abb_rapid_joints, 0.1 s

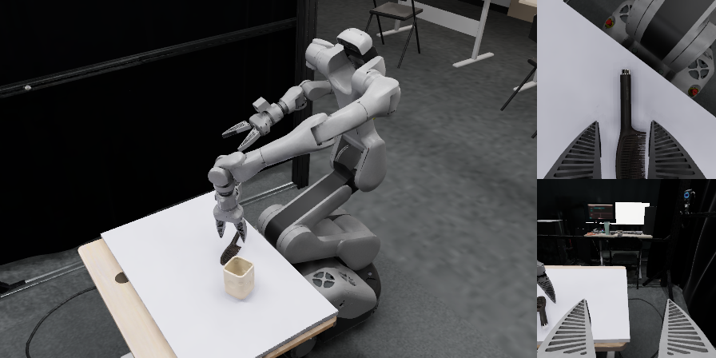R joints -143 3 9 -167 5 -24 6, 214 -261 244, 94 0 -35, 0 -100 1, 119. L joints -19 14 122 -51 -23 -20 -66, 397 63 61, -13 -11 -98, -65 76 0, 78. Base. Camera 1057 1361 1309, -44 -70 -56, -85 53 0
T_ROB_R: MoveAbsJ [-142.9,3.3,9.1,-166.7,5.2,-24.3,6.0], vmax, fine, tool0;
T_ROB_R: g_MoveTo 118.9;
T_ROB_L: MoveAbsJ [-18.7,14.5,122.2,-50.8,-22.7,-20.2,-66.2], vmax, fine, tool0;
T_ROB_L: g_MoveTo 77.9;
Set_base [0.0,0.0,0.0];

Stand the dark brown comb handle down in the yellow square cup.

T_ROB_L: MoveAbsJ [-17.9,13.9,122.2,-49.5,-22.5,-20.7,-66.0], vmax, fine, tool0;
T_ROB_L: g_MoveTo 78.5;
Set_base [-0.2,0.0,0.0];
